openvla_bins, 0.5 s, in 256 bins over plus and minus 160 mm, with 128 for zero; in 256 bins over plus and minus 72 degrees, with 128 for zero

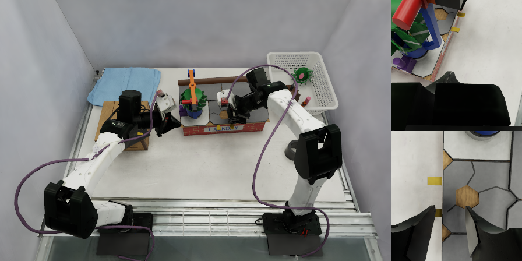R 133 -56 960, -70 27 66, -6 -94 32, 43. L -64 -26 864, 88 -11 46, 35 80 -48, 0. Camera 958, -4 -51 -86

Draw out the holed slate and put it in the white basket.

118 135 147 129 128 129 132 88 149 102 93 120 108 115
